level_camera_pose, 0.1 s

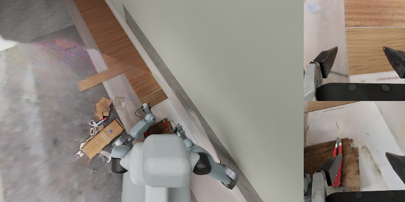R 247 1366 221, -22 70 68, 95 -1 31, 80. L -71 1378 453, -22 69 69, 90 -12 41, 79. Camera 1481, 0 94 34, 100 0 0
R562841305478570568595499531080 L482845363478569569590488541079

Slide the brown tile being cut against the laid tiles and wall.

done
